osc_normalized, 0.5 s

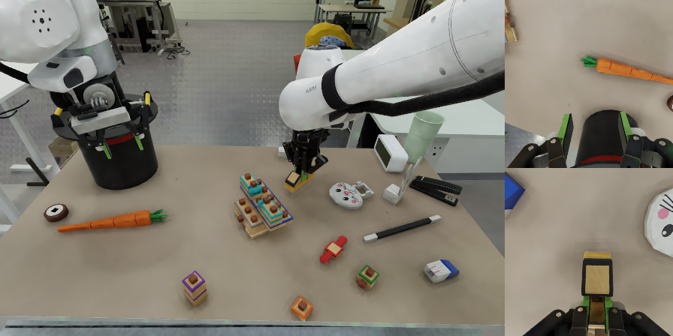R 539 -139 61, 0 0 -100, -72 -69 0, 13. L 425 271 222, 7 -4 -100, -46 89 -7, 54. Camera -64 7 562, 78 -1 -62, -1 -100 1

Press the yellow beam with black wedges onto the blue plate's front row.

[0.002, 0.000, 0.058, 0.000, 0.000, 0.000, 1.00, 0.000, 0.000, 0.000, 0.000, 0.000, 0.000, -0.32]
